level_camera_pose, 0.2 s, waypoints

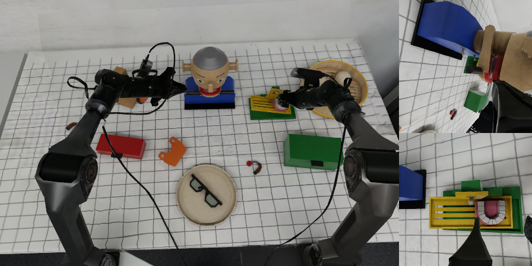R 284 770 489, -20 87 46, 97 23 0, 58. L -74 675 485, 77 53 34, 48 -84 23, 0. Camera 857, -3 90 44, 100 3 0
R571692372480587546597523500058 L481669371577553534548416523000

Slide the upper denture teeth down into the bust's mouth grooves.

R570695375479587545597523501058 L482669371577553535548415523000
